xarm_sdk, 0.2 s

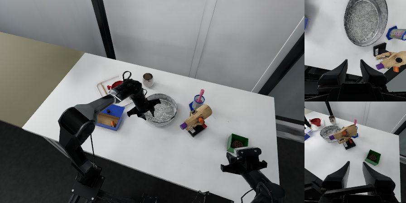R 225 -279 210, 70 31 -65, 41 -91 0, 33. L 315 120 162, 4 -30 -95, 58 -77 26, 35. Camera -109 -50 928, 55 19 -82, 33 -95 -1
right.set_servo_cartesian([224.7, -279.3, 209.9, 179.8, -49.6, 24.2])
right.set_gripper_position(285)
left.set_servo_cartesian([315.4, 119.7, 161.6, 164.6, 8.3, 34.5])
left.set_gripper_position(299)

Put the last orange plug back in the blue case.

right.set_servo_cartesian([224.7, -279.3, 209.8, 179.9, -49.5, 24.2])
right.set_gripper_position(286)
left.set_servo_cartesian([321.1, 78.9, 175.8, 161.8, 9.6, 34.5])
left.set_gripper_position(309)
